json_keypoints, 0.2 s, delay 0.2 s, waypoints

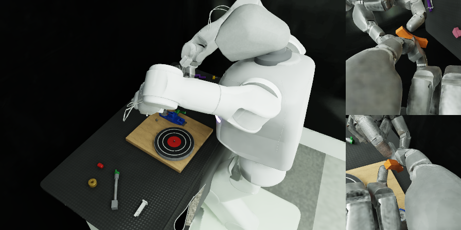R 447 13 289, 47 87 -13, 53 -16 83, 23, tips -42 -80 195, -38 -109 194, -21 -77 97, -3 -80 91, 17 -87 79. L 465 34 281, -20 -91 -37, 81 5 -59, 8, tips -39 92 190, -39 105 190, -20 80 101, 0 82 92, 19 85 84. Camera -75 837 1086, 35 -61 -71, -86 -51 1
{"right": {"points": [390.4, -92.0, 304.7, 436.1, 16.0, 271.3, 458.8, 9.0, 307.3], "thumb": [-42.0, -80.3, 195.5], "index": [-37.9, -108.7, 193.9], "middle": [-21.4, -76.7, 97.0], "ring": [-2.9, -80.1, 91.3], "little": [17.1, -86.7, 79.3]}, "left": {"points": [490.0, 143.3, 324.6, 476.8, 35.2, 272.5, 454.1, 33.6, 289.0], "thumb": [-39.4, 91.7, 189.5], "index": [-38.9, 105.4, 189.6], "middle": [-20.3, 79.7, 100.5], "ring": [0.0, 81.8, 91.6], "little": [18.9, 85.5, 83.9]}}

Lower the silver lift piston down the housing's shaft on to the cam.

{"right": {"points": [390.7, -91.0, 304.5, 441.7, 15.6, 281.0, 452.3, 12.3, 297.6], "thumb": [-38.4, -87.7, 191.3], "index": [-35.8, -102.4, 190.9]}, "left": {"points": [489.9, 144.2, 323.9, 473.5, 35.8, 274.1, 457.4, 34.7, 285.9], "thumb": [-39.4, 91.6, 189.6]}}
